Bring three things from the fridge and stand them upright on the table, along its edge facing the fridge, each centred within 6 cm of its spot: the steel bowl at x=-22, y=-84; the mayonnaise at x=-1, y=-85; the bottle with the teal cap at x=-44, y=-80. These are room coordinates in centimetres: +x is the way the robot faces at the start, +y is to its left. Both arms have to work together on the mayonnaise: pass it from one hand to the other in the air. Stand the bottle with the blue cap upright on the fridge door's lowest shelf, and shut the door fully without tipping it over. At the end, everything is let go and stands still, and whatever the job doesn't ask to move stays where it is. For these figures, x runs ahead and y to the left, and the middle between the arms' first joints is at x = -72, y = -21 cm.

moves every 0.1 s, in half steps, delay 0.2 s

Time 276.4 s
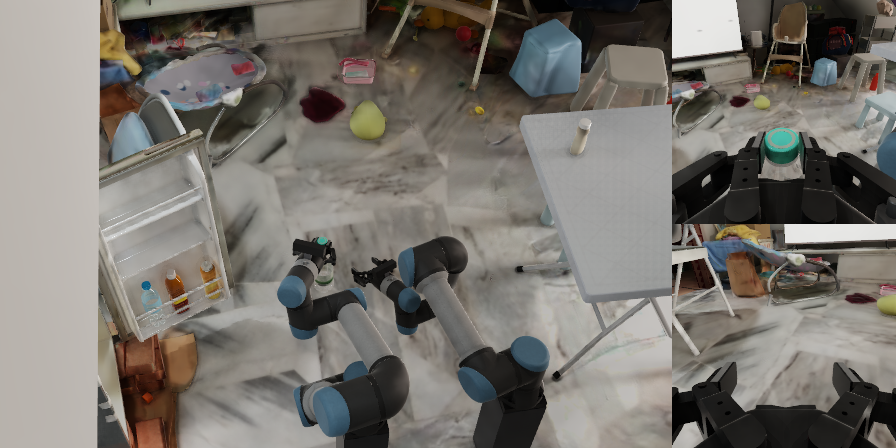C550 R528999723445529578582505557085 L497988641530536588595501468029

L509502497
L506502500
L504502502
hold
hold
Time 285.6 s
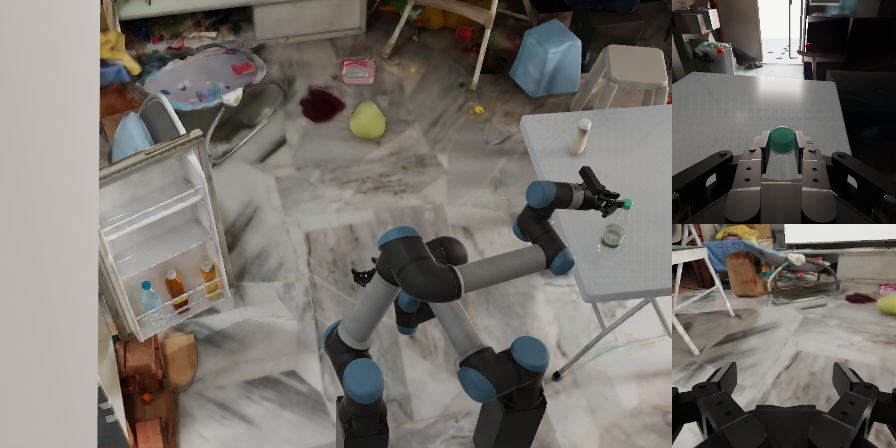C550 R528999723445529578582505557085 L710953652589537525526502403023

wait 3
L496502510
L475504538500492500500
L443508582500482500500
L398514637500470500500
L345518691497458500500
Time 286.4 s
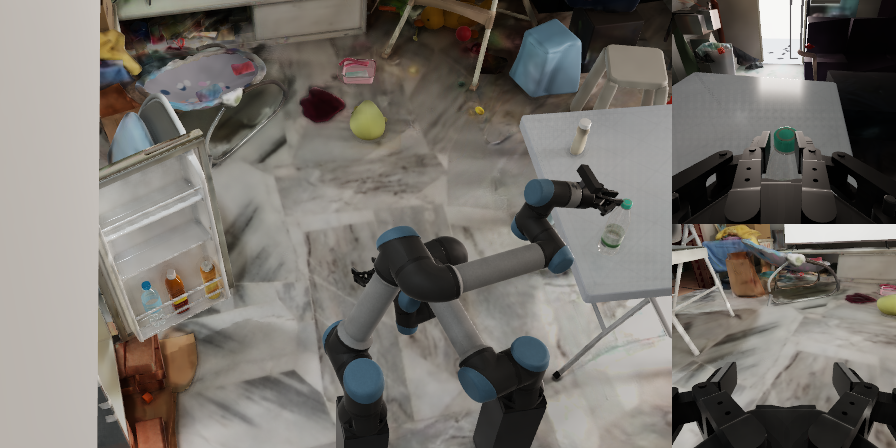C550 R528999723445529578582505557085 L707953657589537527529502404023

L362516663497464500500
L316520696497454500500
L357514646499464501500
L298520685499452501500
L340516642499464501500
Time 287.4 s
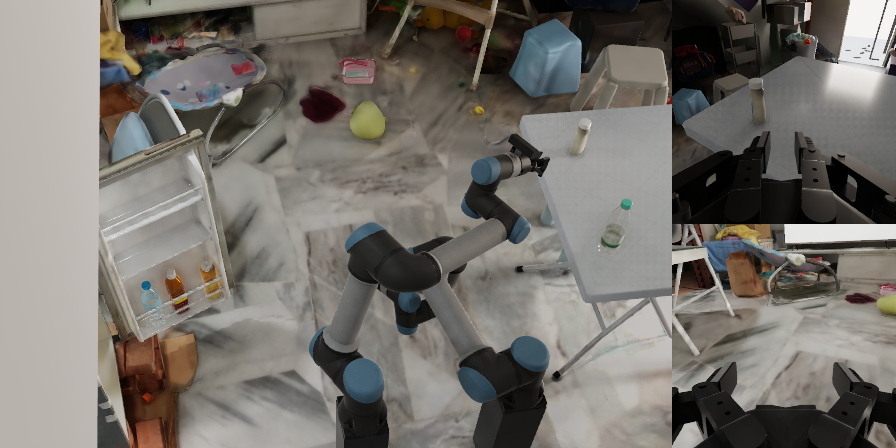C550 R528999723445529578582505557085 L658959705570539560564501423023

L258520621499452501500
L316516585497464500500
L233524601499450499500
L289518575499460499500
L167528592499438499500
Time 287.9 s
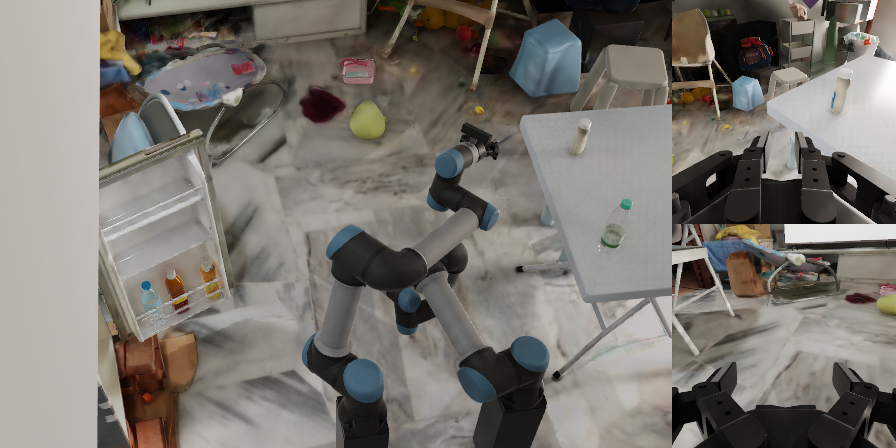C550 R528999723445529578582505557085 L622962724553539575581501441023

L230522568500450500500
L291518548500462500500
L203526543500446500500
L266520528499458499500
L142532517499434499500
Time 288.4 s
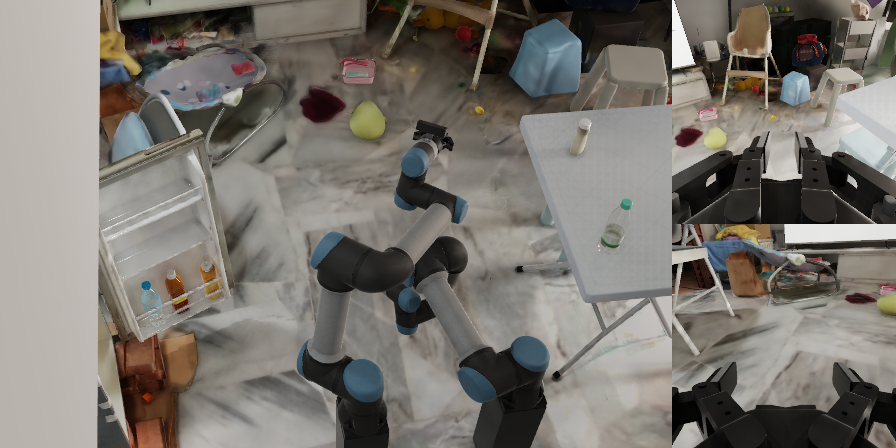C550 R528999723445529578582505557085 L583965735533540586593501463023

L210524507499448499500
L278520500500460500500
L196526472500444500500
L261522474500456500500
L148532433500434500500
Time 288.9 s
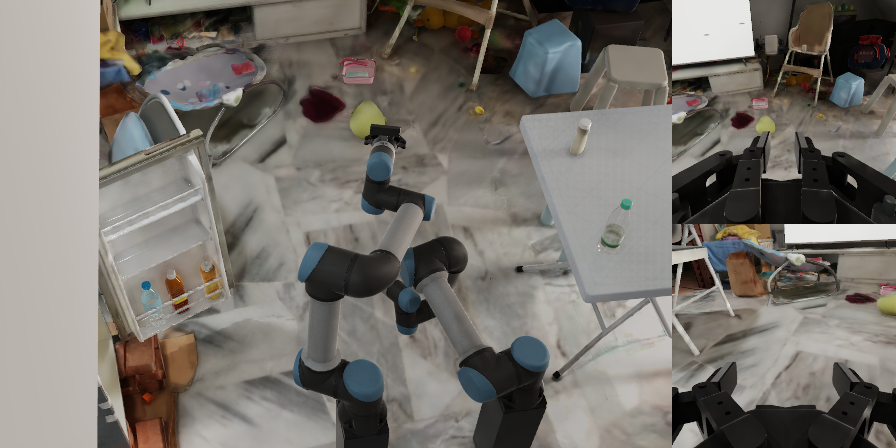C550 R528999723445529578582505557085 L541968738510540591599501489023

L218526440500446500500
L287520449500458500500
L218528405501444499500
L281522419501456499500
L183532358501434499500
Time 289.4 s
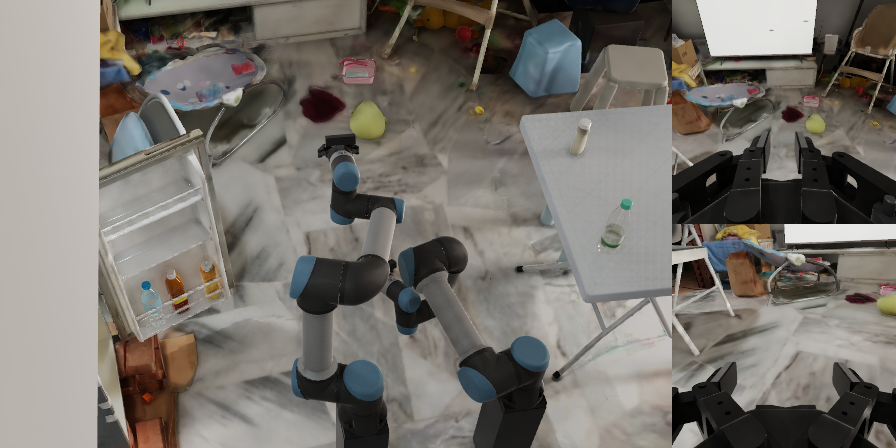C550 R528999723445529578582505557085 L499972730485540590599501516023

L251526379500448500500
L312520403500460500500
L261528349500446500500
L317522379500458500500
L245532304501438499500
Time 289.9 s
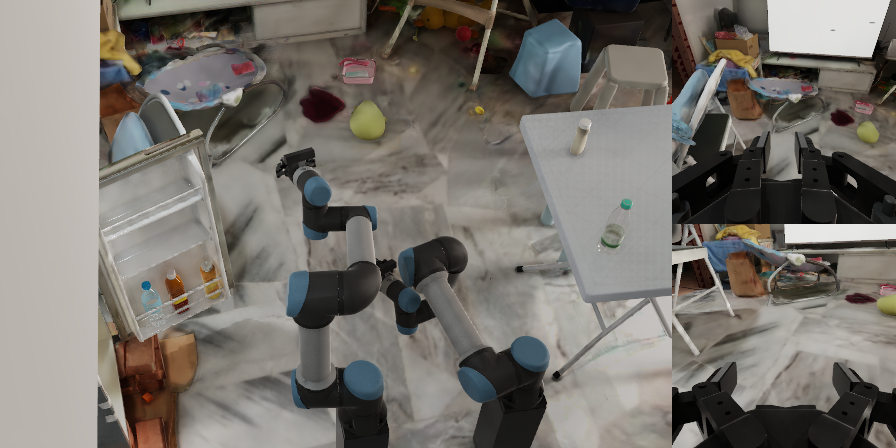C550 R528999723445529578582505557085 L459976712460540582590501544023

L301526339501450499500
L257534273503436500500
L318526319501450501500
L291532259501438501500
L347524312501452501500
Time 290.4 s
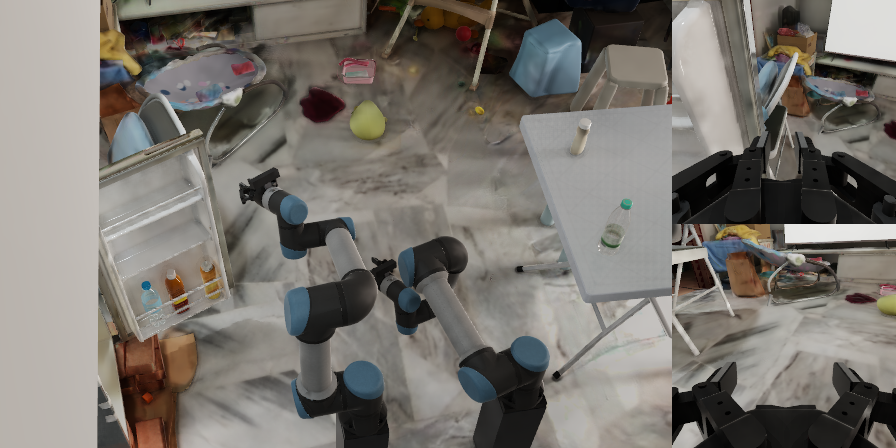C550 R528999723445529578582505557085 L425980684438540568574500567023

L330530259501442501500
L377522314501456501500
L368528267501446501500
L405522320501458501500
L398526281501450501500
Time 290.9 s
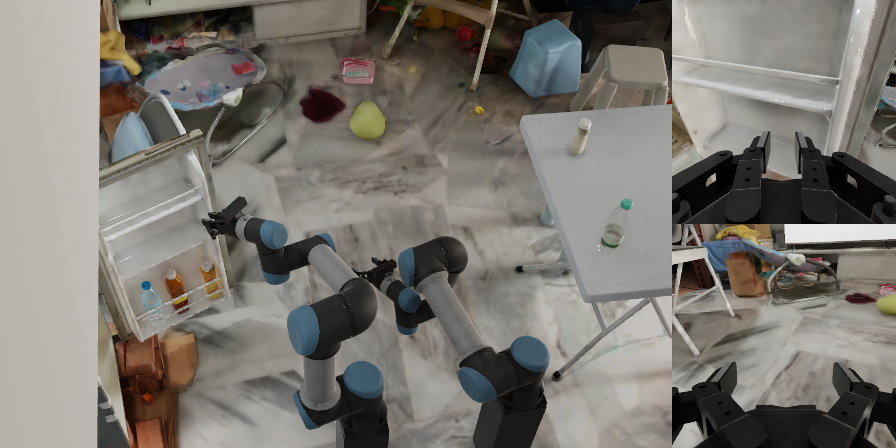C550 R528999723445529578582505557085 L404984656423539551556501583023

L405528259501448501500
L426522305501458501500
L435524296501456501500
L449522311501460501500
L458520327501464501500
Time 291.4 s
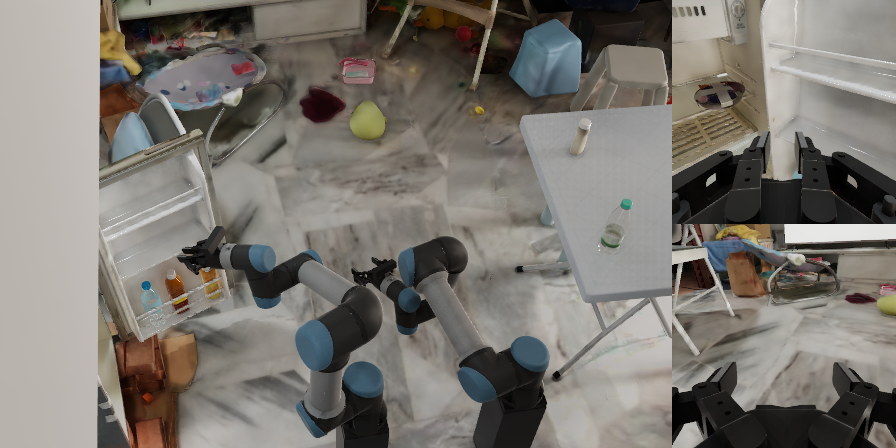C550 R528999723445529578582505557085 L389988622412538530532500595023

L472516361500470500500
L482510406500480500500
L491506445500488500500
L496504470500494500500
L497504486
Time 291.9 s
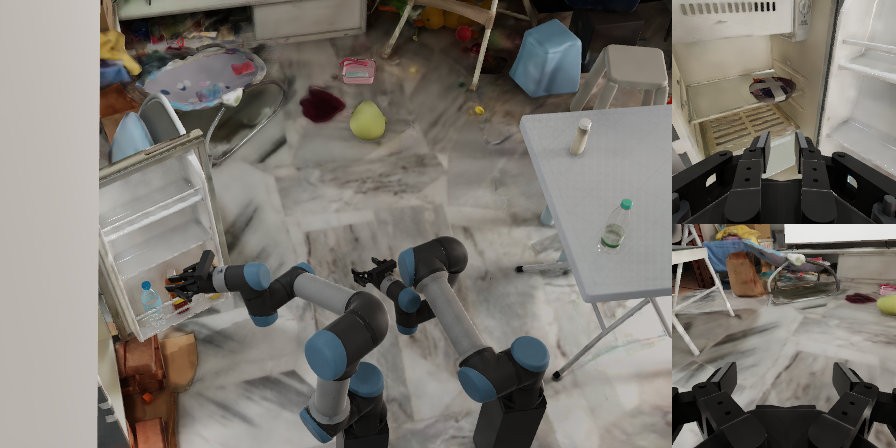C550 R528999723445529578582505557085 L384990603409538517519500598023

L499504493
L499502496
hold
hold
hold
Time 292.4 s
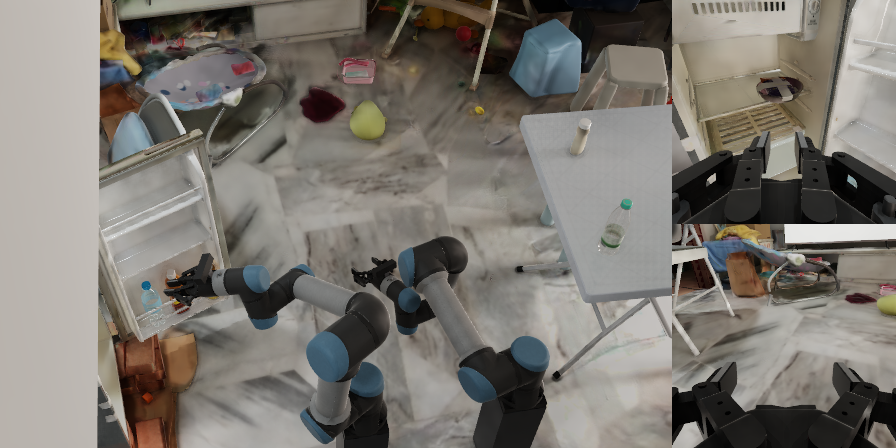C550 R528999723445529578582505557085 L384990601409537517518500598023

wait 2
L493500504501498499500
L473500512507494496500
L443500524513488490500
L404502536520480486500
L363508545529470481500
L325518552536462477500
L292532549543454475500
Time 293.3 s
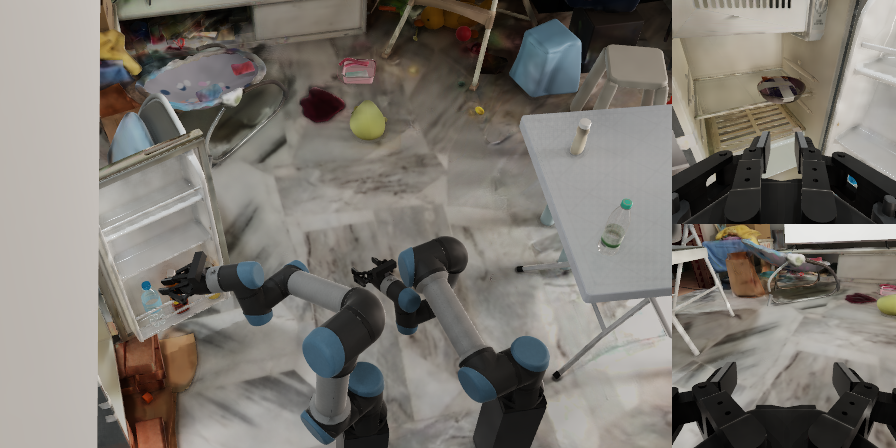C550 R528999723445529578582505557085 L374990605410541512510492599023

L267550543547448474500
L253570532550444474500
L307560519539456480500
L306576506539454480500
L308588493540452481500
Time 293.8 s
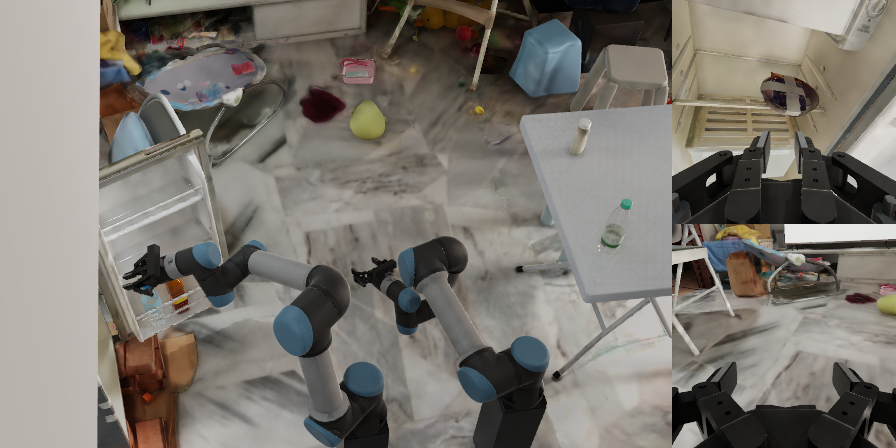C550 R528999723445529578582505557085 L344996611413550501485471595023

L302604482540448481500
L305612471541448482500
L325612462537450484500
L355602462531458487500
L395580468524468491500
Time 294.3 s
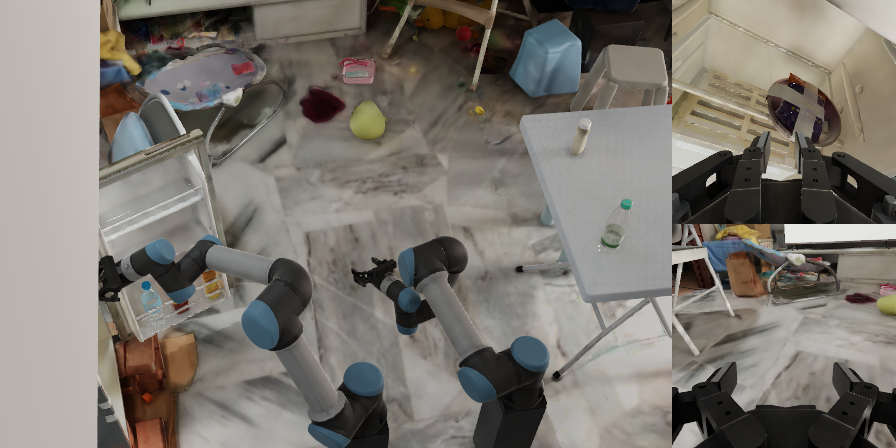C550 R528999723445529578582505557085 L316999609420559491459456580023

L431556477516480493500
L461534488509488497500
L479520495504494499500
L490512498
L494506500
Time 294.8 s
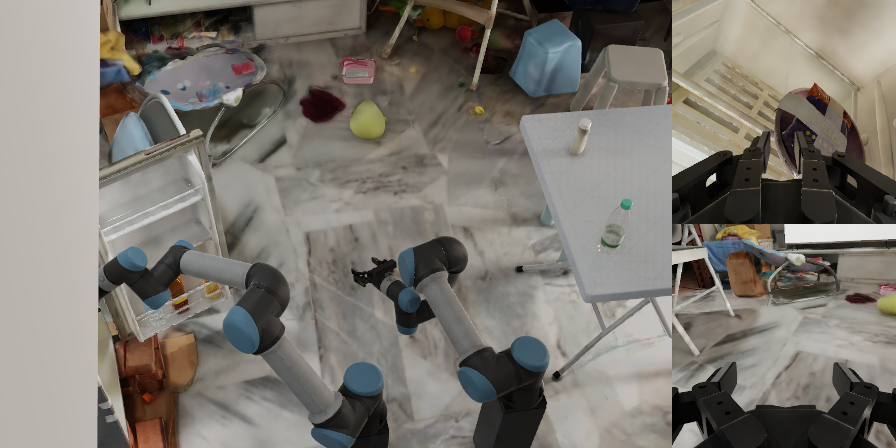C550 R528999723445529578582505557085 L303999604423563487447450569023

L497504500
hold
hold
hold
hold
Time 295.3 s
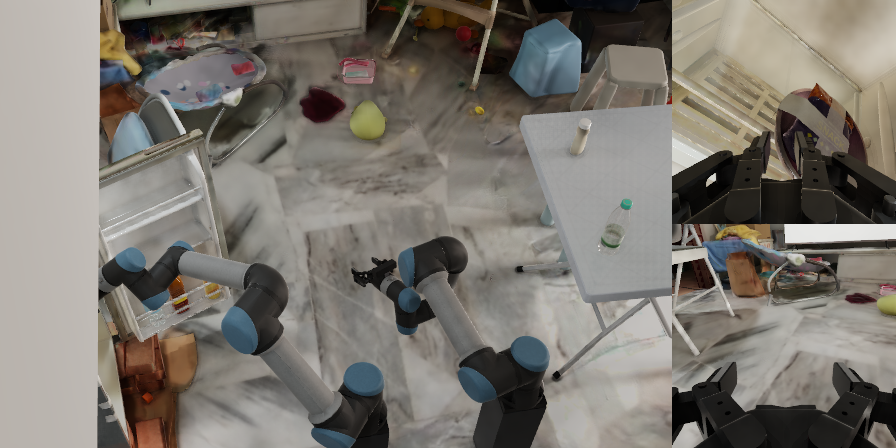C550 R528999723445529578582505557085 L303999604424563486447450568023

hold
L497502500
L494506500
L486512497
L482516495
L482514495
L480516497
L480516497
L479516495
L483512497
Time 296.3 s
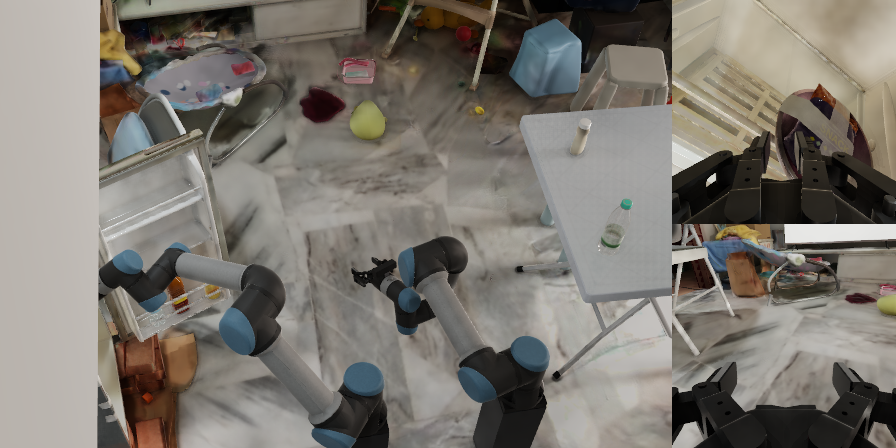C550 R528999723445529578582505557085 L300999604424563486446450568023

L485512495
L486512497
L486512497
L486512497
L487510498
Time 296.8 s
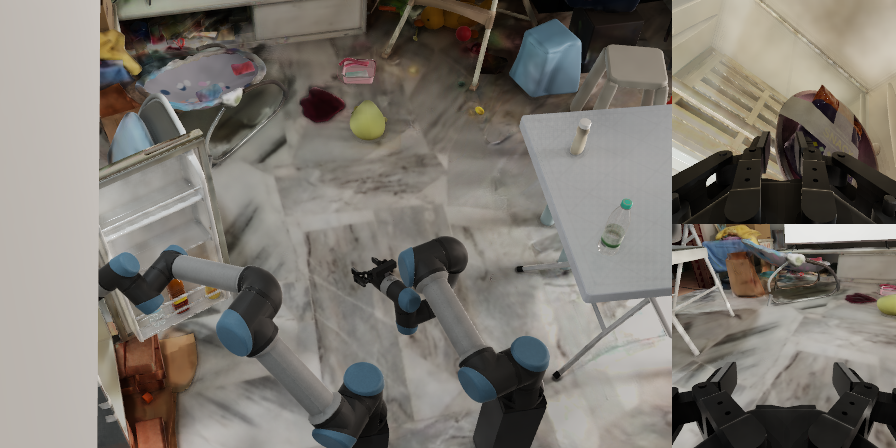C550 R528999723445529578582505557085 L298999603424563486446450568023

L487508498
L489508500
L490508498
L490506498
L490506498
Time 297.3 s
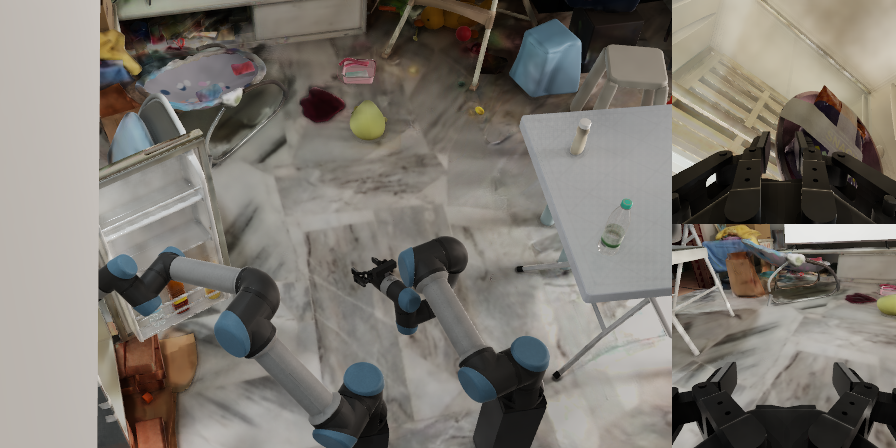C550 R528999723445529578582505557085 L296999603424563486446450568023

L493506498
L493504498
L493504498
L494504500
L494504500
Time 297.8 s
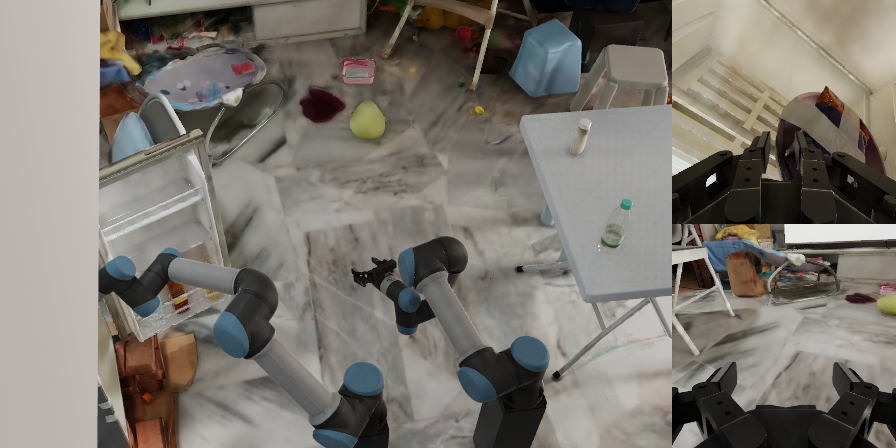C550 R528999723445529578582505557085 L295999602424563486446450568023

L494504500
L493504498
L493504498
L493504498
L493504498
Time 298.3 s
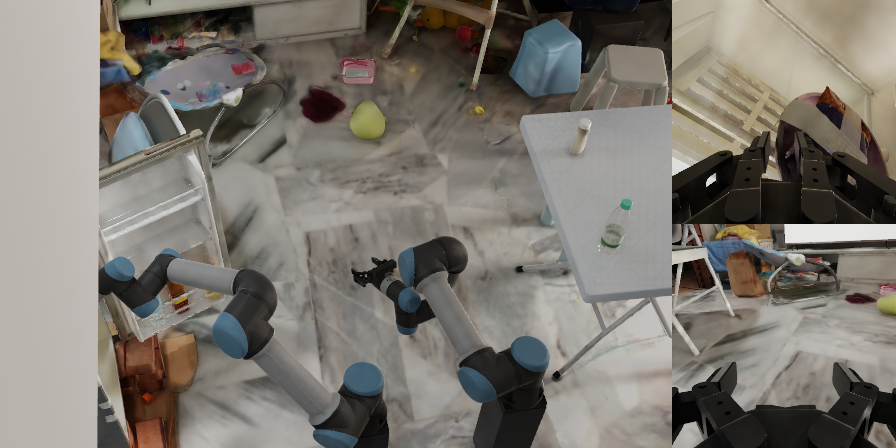C550 R528999723445529578582505557085 L294999602424563486446450568023

L494504500
L496502501
hold
hold
hold
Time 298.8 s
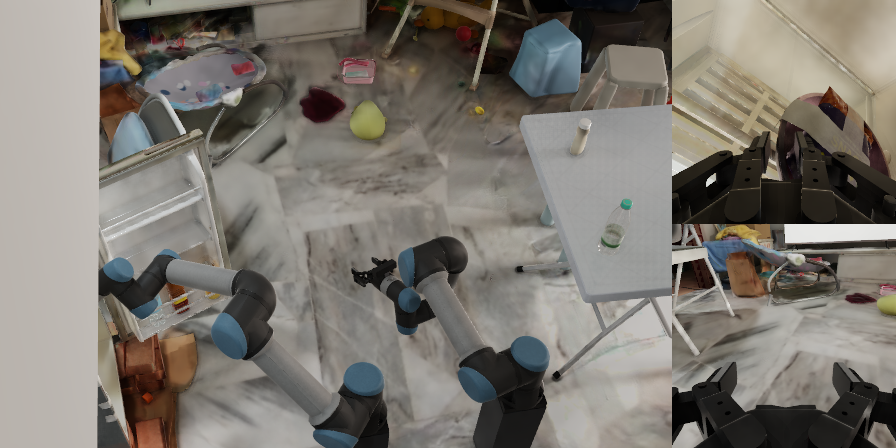C550 R528999723445529578582505557085 L293999602424563486446450568023

hold
L500500500500500500476
L500500500500500500476
L500500500500500500476
hold
L501500499500500500491
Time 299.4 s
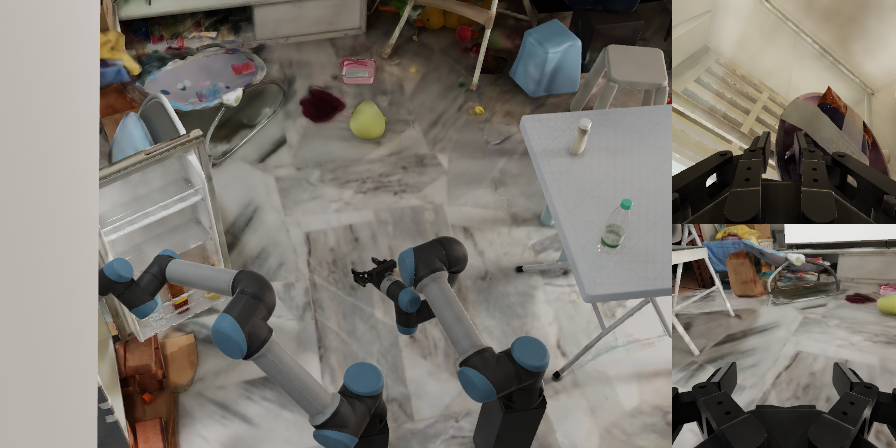C550 R528999723445529578582505557085 L293999602424563486447450568009

L501500499500500500491
L501500499500500500491
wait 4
L500496500
L500490500
L501480499
L503468500
L507460502
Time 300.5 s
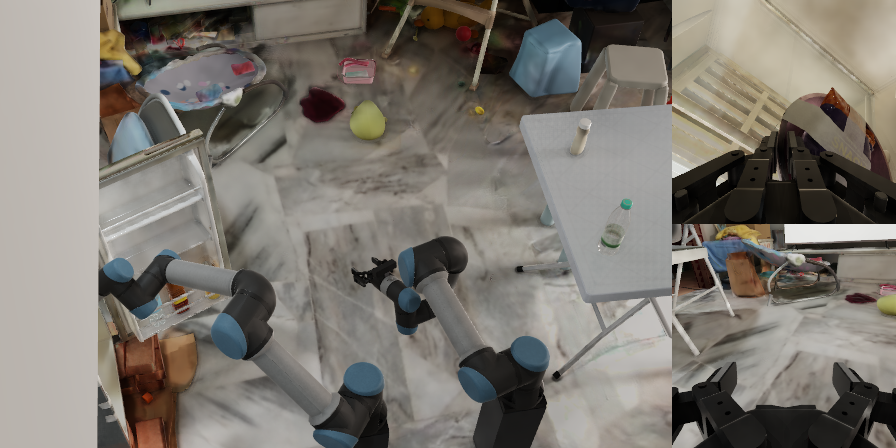C550 R528999723445529578582505557085 L293999602424563486447450568009

L511452503
L518450507
L527450510
L532454513
L535456513
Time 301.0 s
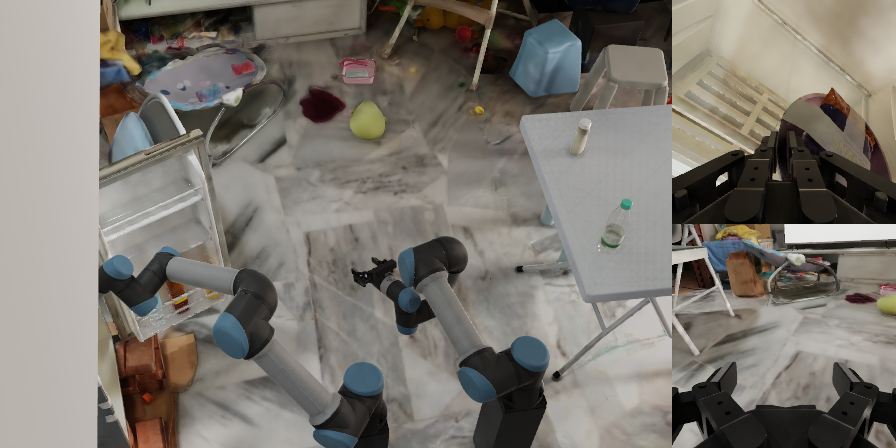C550 R528999723445529578582505557085 L295999602424563486446451568009

L536458515
L538458514
L529464511
L520472509
L513478507
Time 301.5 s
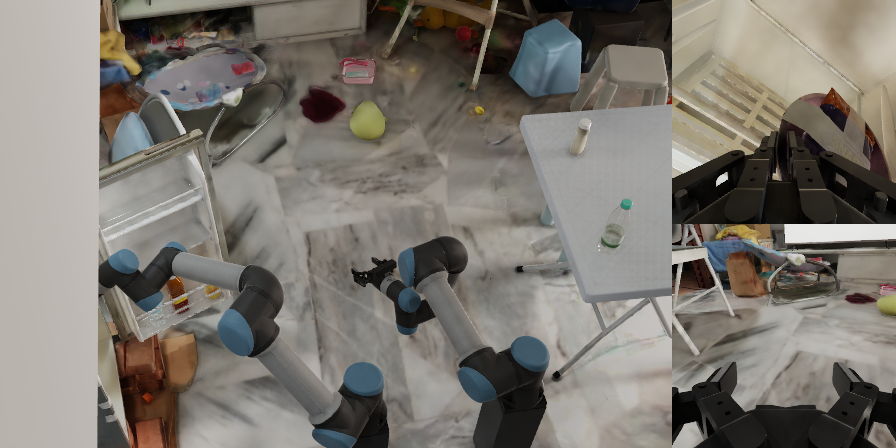C550 R528999723445529578582505557085 L300999604424563486446451568009

L507484504
L504486504
L504486504
L503488503
L503492503
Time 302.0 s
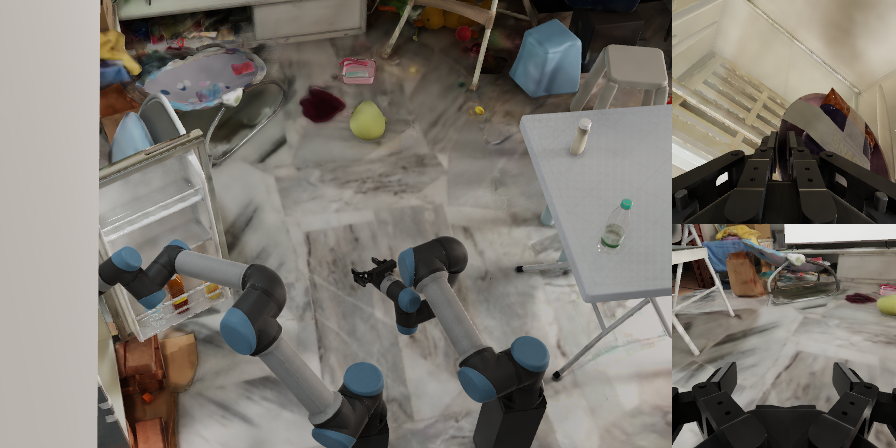C550 R528999723445529578582505557085 L301999604424563486447450568009

L501496501
hold
hold
hold
hold
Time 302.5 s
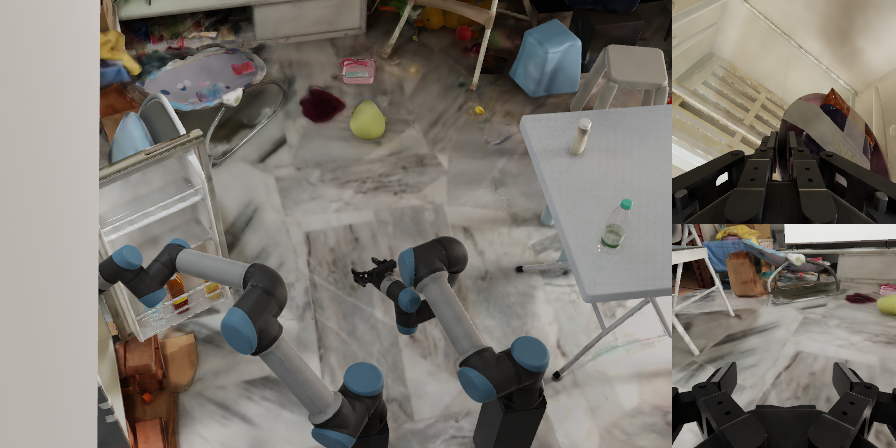C550 R528999723445529578582505557085 L301999605424563486447450568009

L506496497500504497491
L524484493500512494491
L555464486499526490491
L598442475499542484491
L646422465499558482491
L698408457499572482491
L747404451500586483491
L706426460500570489491
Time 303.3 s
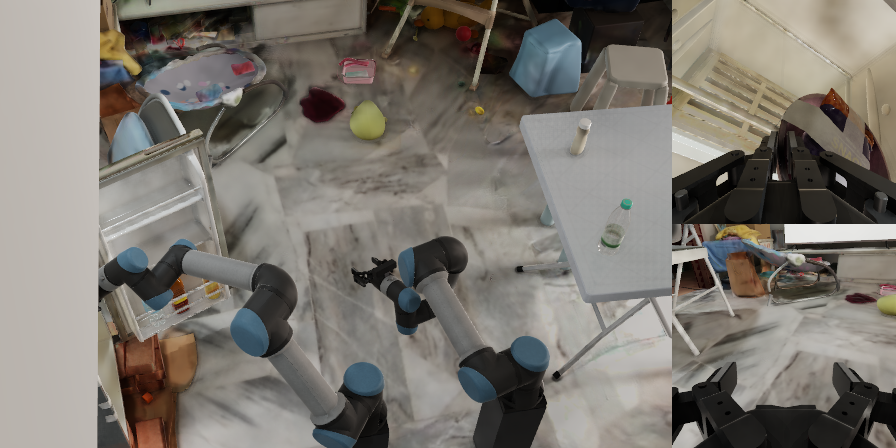C550 R528999723445529578582505557085 L318999601428569504460454579009

L738430460503576492491
L771436459504582496491
L721452468504566499491
L757458467507574502491
L779468468510578507491
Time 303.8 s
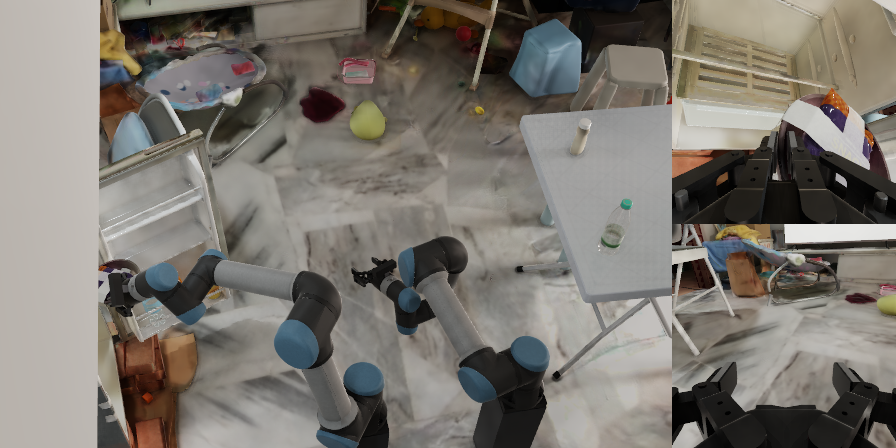C550 R528999723445529578582505557085 L351997596437572530489454588009

L725478475510562507491
L747486477511566512491
L748494478512564513491
L749500480514564517491
L727504482514558517491
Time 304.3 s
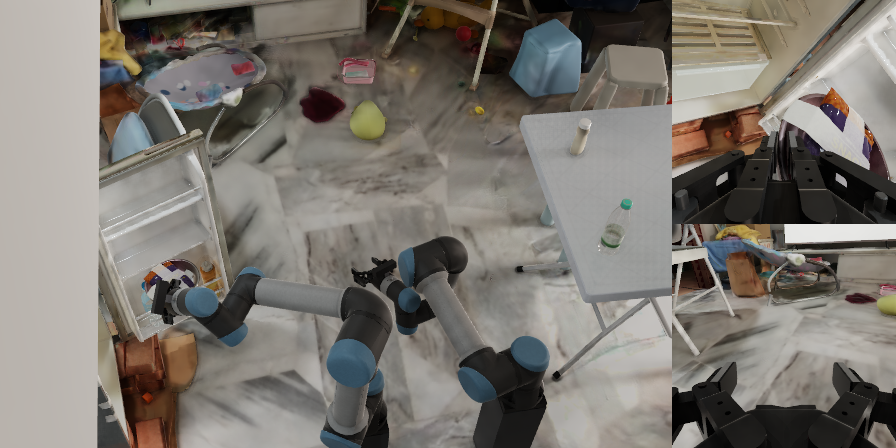C550 R528999723445529578582505557085 L391993591451567555525450583009

L676508487511544514491
L616506491507530510491
L568506496506518506491
L534504498503510503491
L516502499
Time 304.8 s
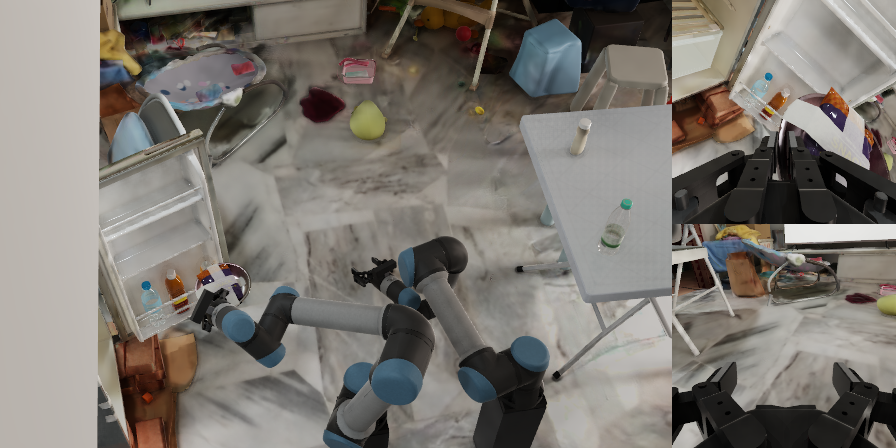C550 R528999723445529578582505557085 L415993590460561568545449573009

L507502499
hold
hold
hold
L497500506
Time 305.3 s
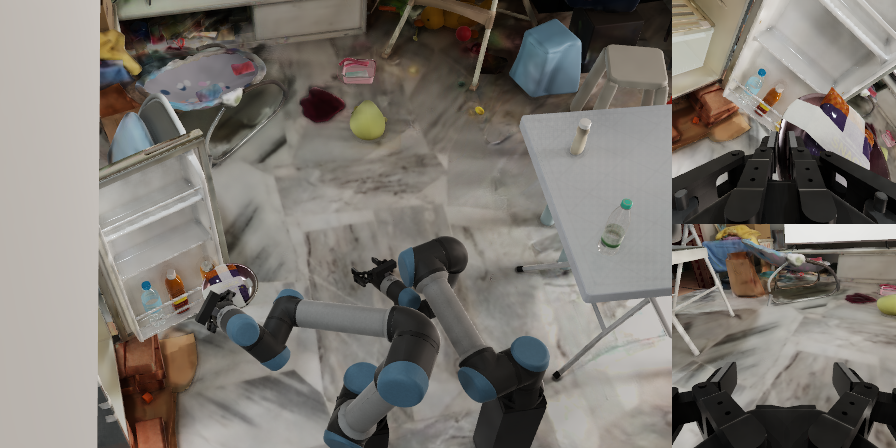C550 R528999723445529578582505557085 L417993589461561569547448572009

L494496523499502499491
L489488549499508499491
L483480583499514499491
L478472624499520499491
L478464665497526500491
L483458708497532500491
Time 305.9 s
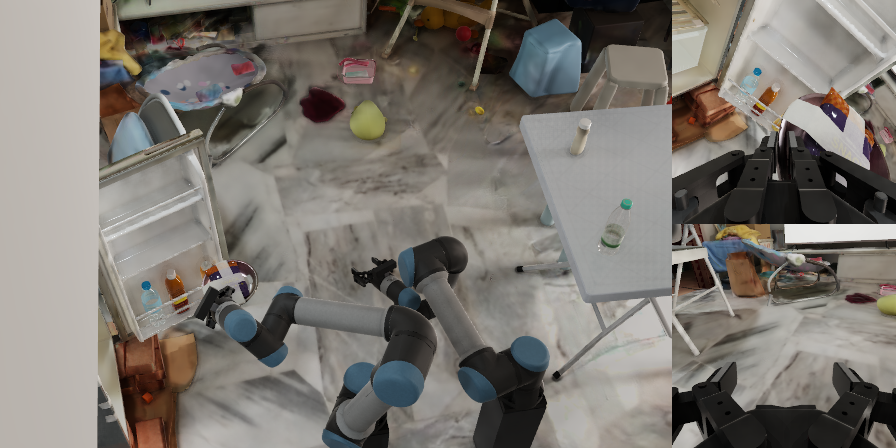C550 R528999723445529578582505557085 L416992598465561571550448569009

L496454750497538500491
L501464704499530501491
L521462735499534501491
L544462768499538501491
L541470722500532500491
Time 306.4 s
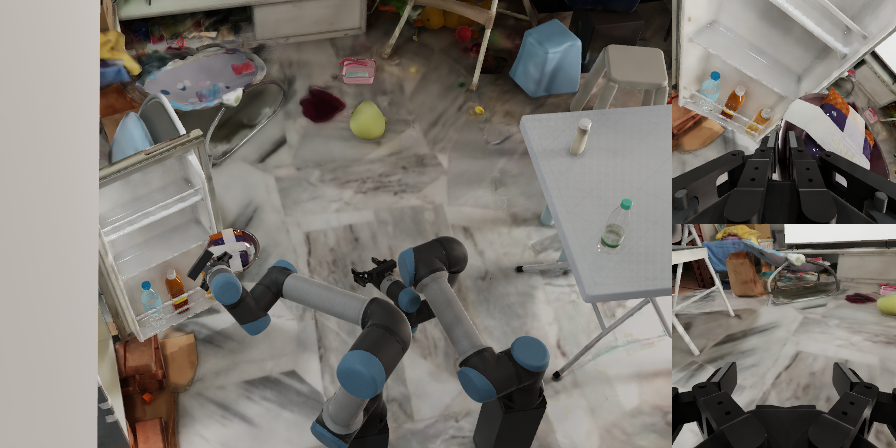C550 R528999723445529578582505557085 L415986626476562575561449561009

L572468766499538499491
L559478701499528499491
L598478750497534500491
L579484693499526501491
L628482749499534501491
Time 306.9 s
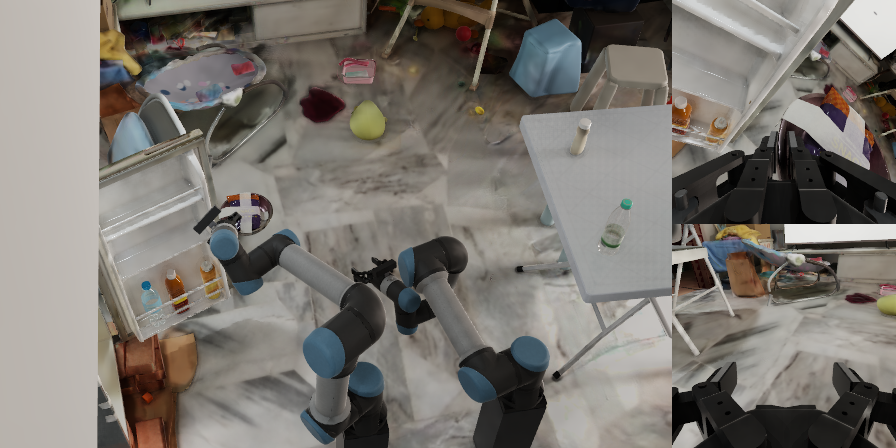C550 R528999723445529578582505557085 L424981665491562578572450548009

L605488693500526500491
L665486750500536500491
L635490692500528500491
L703492743500536500491
L663496687499528501491
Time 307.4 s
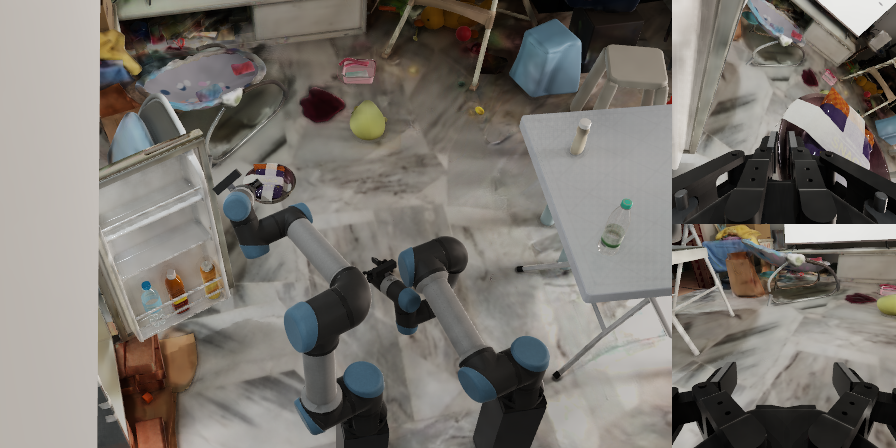C550 R528999723445529578582505557085 L441979694503562578578450537009

L739498731499536501491
L692500677499528501491
L773504712500538500491
L719504662500530500491
L666504618500522500491
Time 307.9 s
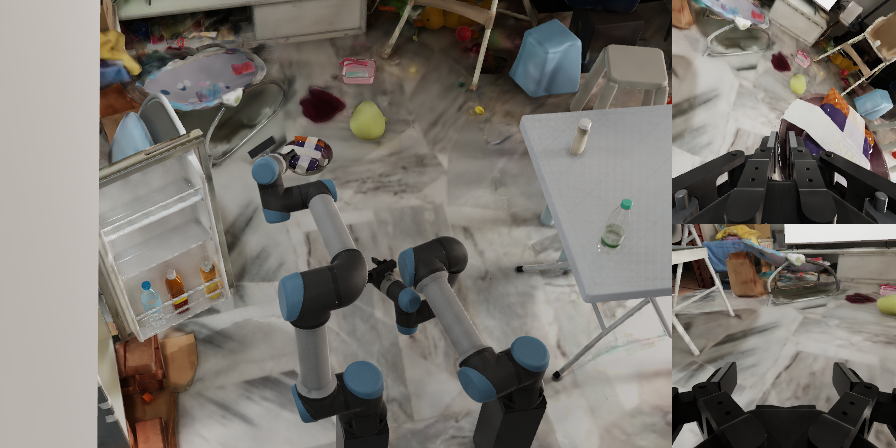C550 R528999723445529578582505557085 L470978725515563576584451524009

L742510639500528500491
L693508606500522500491
L803516639500534500491
L747514607500526500491
L692512579500520500491
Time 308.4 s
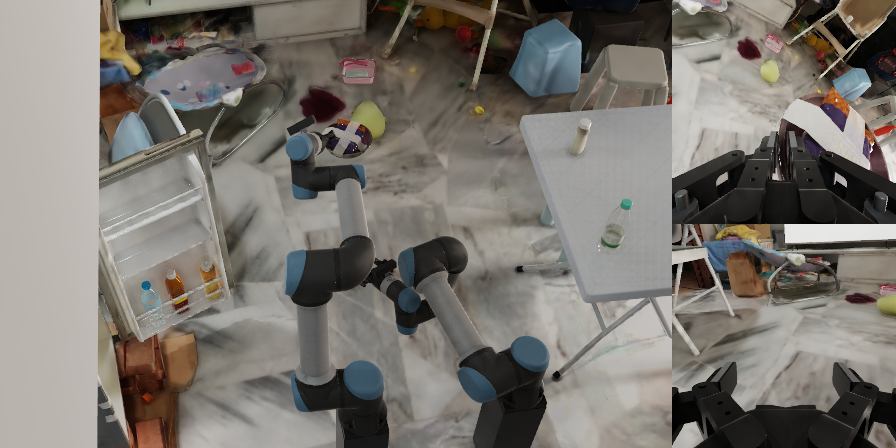C550 R528999723445529578582505557085 L507979747528562573586451509009

L773518585500528500491
L717514564500522500491
L831524571500532500491
L768520551500526500491
L706516535500520500491
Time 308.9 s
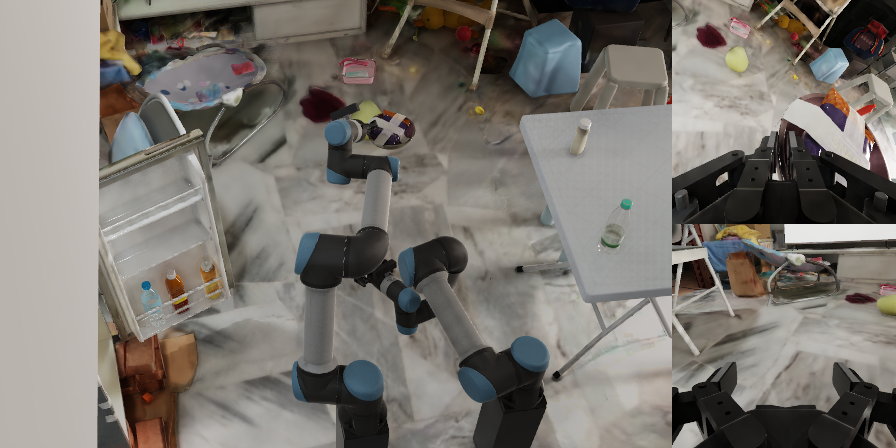C550 R528999723445529578582505557085 L539981758537562569587451499009

L782524526500526500491
L722520517500520500491
L828532504501530499491
L765526498501524499491
L704522496500518500491
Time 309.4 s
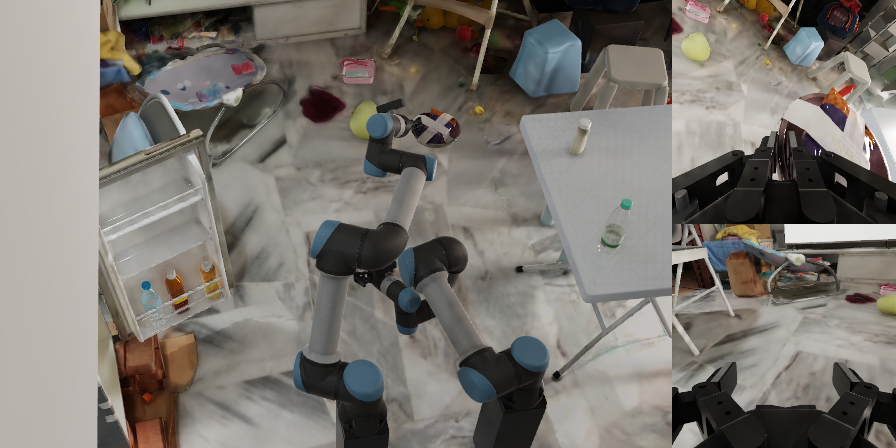C550 R528999723445529578582505557085 L582984762546562563586451486009

L769528474500524500491
L710524476500518500491
L801534447501526499491
L740528453501520499491
L804538421501526499491
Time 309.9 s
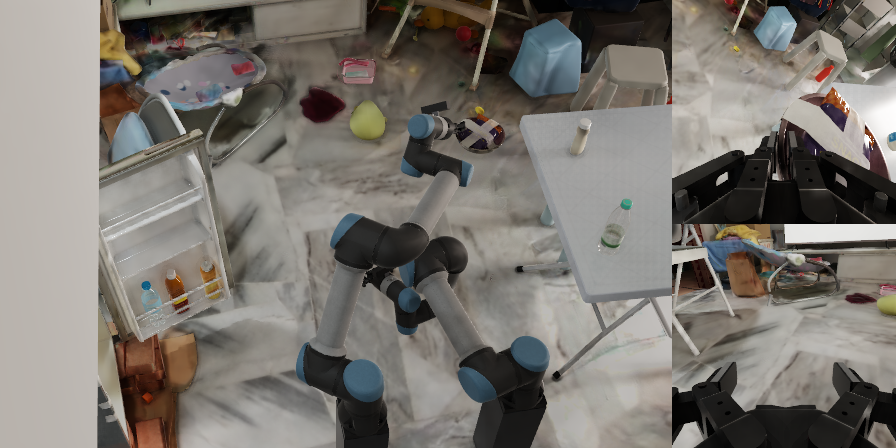C550 R528999723445529578582505557085 L619987759554562557583450475009

L735530436500520500491
L781536405501526499491
L714530422500520500491
L750536396500524497491
L688528416499518499491
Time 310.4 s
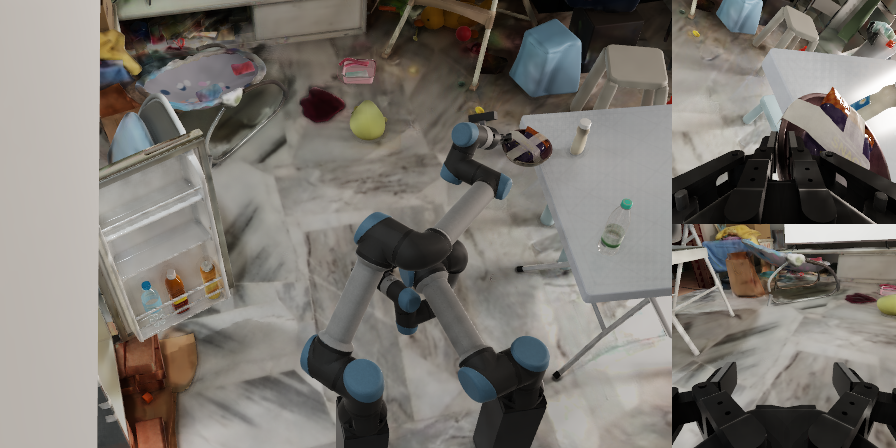C550 R528999723445529578582505557085 L657992748561561551579450465009

L714534394499520499491
L720536380500520500491
L677530402500516500491
L672530399501516499491
L648528408501514499491
